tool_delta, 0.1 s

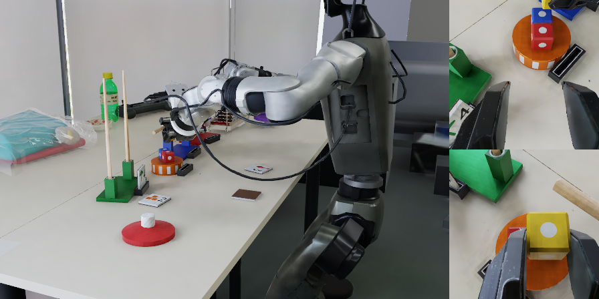R -128 313 1228, -73 60 -32, -39 2 92, 24. L -107 294 1116, -32 59 74, 92 0 40, 34. Camera 400, 0 27 96, 100 0 0

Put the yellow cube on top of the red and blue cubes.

R510495502500500496489 L500500500500500500501
